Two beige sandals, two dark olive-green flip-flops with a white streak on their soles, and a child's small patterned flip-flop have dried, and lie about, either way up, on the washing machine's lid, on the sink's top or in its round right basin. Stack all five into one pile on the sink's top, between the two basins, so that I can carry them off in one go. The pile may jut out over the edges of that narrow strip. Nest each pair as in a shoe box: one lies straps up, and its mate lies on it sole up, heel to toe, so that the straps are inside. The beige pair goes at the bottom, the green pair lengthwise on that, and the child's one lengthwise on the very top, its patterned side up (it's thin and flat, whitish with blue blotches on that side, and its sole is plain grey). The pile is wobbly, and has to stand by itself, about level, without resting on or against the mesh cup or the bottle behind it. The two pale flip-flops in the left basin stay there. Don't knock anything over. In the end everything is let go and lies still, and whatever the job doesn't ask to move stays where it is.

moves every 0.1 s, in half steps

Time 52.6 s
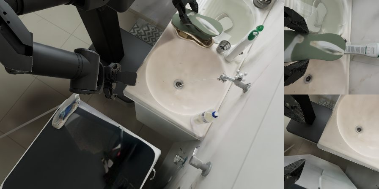C574 R476723324517597514483517403095e426584307 L576726412560572466451499413069e516671515

R380514468484460503500 L495510504
R378516470484460503500 L498504501
R374518470484460503500
R371520467484460503500
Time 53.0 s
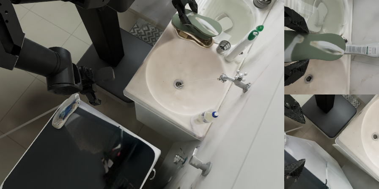C574 R450726316515599506521503402095e426577312 L575727412560572466451499413069e516671515

R368520467483460504500
R366522467483458504500
R367526468484456503500
R367530468484456503500
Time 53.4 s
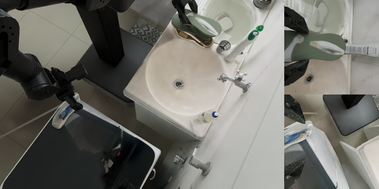C574 R425731307515599496553489416095e425581310 L575727412560573466451499413069e516671515

R367532468484454503500
R383536473486460501500
R399540476487466503500 Le512496506
R440540489494478502500 Le512496506
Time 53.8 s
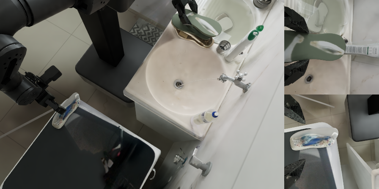C574 R404738301516598490574481436095e422592306 L575727412560573466451499413069e517671515

R472536497498492501500
R494520499
R497508503
hold
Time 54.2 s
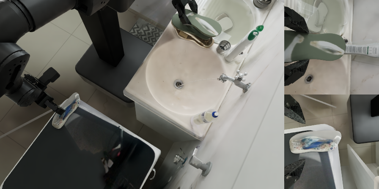C574 R402742300517598489575480437095e420597305 L575727412560573466451499413069e517671515

hold
hold
hold
R507520502 L499508498
R515540506499498498500 L499514498500500497490
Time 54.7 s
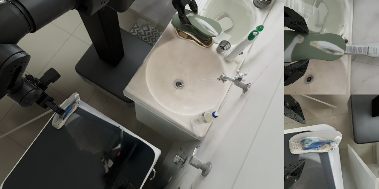C574 R402743300516598489576481437095e420598305 L575728412560573466451500413069e517671515

R524554511 L497520500
R525560508499498498500 L494522499
R521554504 L496520501
R516546500 L497516500
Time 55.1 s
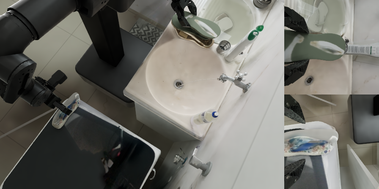C574 R406755302517598489576480439095e419608304 L575732412561572466451500413069e517671515

R509530495 L497512500
R507518497 L499506498
R503508497500500500493 L499502498500500500527
R503504497500500500493 L500500500500500500527
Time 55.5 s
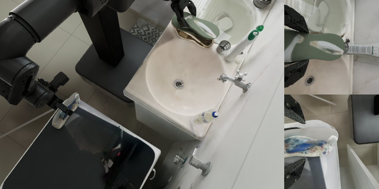C574 R406758302517598489576480439092e419611303 L575733412561572466451500413079e516671515

R503502497499500498494 L500500500500500500522
L500500500500500500510
hold
hold
